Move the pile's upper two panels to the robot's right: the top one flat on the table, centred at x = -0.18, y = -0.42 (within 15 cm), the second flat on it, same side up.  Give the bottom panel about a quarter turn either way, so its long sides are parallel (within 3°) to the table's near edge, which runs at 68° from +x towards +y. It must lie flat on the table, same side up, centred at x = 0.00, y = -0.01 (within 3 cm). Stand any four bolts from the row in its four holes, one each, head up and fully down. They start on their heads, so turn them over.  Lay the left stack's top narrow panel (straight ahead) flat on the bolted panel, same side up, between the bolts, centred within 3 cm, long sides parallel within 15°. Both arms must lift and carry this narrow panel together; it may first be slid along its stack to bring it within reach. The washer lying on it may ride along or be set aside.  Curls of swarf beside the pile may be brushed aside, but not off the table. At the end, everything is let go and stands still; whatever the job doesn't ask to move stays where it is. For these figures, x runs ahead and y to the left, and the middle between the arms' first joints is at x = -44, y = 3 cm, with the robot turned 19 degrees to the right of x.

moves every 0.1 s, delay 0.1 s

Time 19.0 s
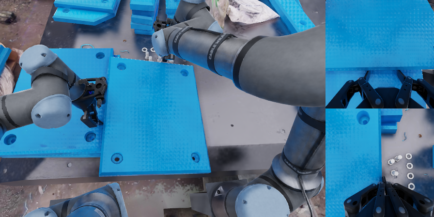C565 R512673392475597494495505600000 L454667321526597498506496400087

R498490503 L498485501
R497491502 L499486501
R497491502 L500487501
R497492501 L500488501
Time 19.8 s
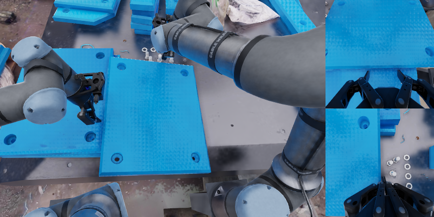C565 R511671393475597494494505600000 L454661321526597498506496400087

R497493501 L501492501
R497494501 L502493501
R497494501 L502493501
R496494501 L501494501
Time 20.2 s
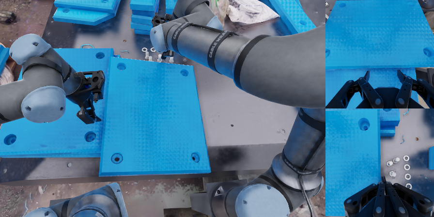C565 R511670393475597494494505600000 L454659321526597498506496400087

R496494501 L502494501
R496494501 L501495500
R496495501 L501495500
R497495501 L501495500
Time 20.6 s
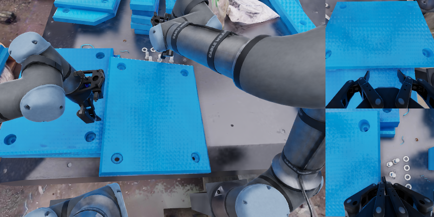C565 R510669393475597494494505600000 L454658321526597498506496400087

R497495501 L501495501
R497495501 L501495501
R497495501 L501495501
R496495501 L501495501
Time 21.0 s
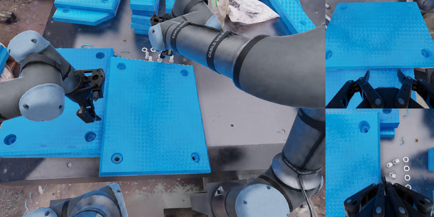C565 R509669393475597494494504600000 L454657321526597498506496400087

R497495501 L501495501
R498495501 L501496501
R498496501 L501497501
R498496501 L501498500
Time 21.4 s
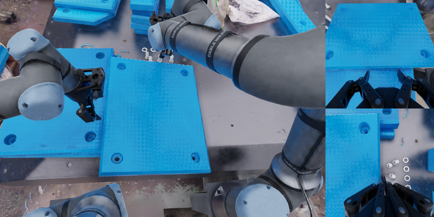C565 R509669393475597494494504600000 L455656321526597498506496400087

R497496500 L501499500
R500500500 L500500500
R500500500
hold
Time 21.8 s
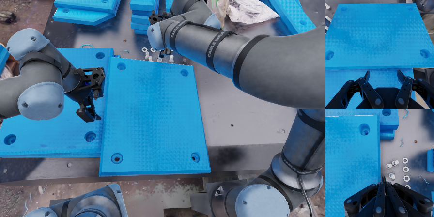C565 R508668393475597495494504600000 L455656321526597498506496400087

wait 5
L497506501
L494512502
L491524503
L489534503
L493536502
L497536500
